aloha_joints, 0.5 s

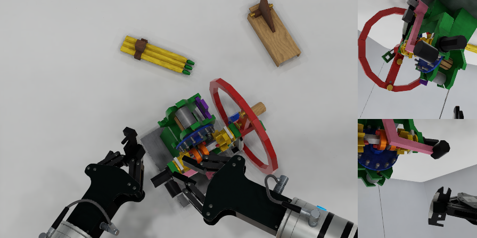R joints 16 85 -158 -120 -60 22 -78, 282 41 259, 55 80 -24, -80 58 13, 17. L joints 28 -108 116 100 53 28 -265, 328 107 198, 79 -59 -19, 48 78 -40, 4. Camera 165 64 935, 27 -3 -96, -11 -99 0
[0.489, -1.885, 2.032, 1.742, 0.929, 0.485, -4.627, 0.06, 0.287, 1.491, -2.760, -2.095, -1.046, 0.386, -1.370, 0.29]

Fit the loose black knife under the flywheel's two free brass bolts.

[0.461, -1.970, 1.864, 1.544, 0.864, 0.814, -3.881, 0.00, 0.288, 1.491, -2.757, -2.095, -1.043, 0.383, -1.375, 0.29]
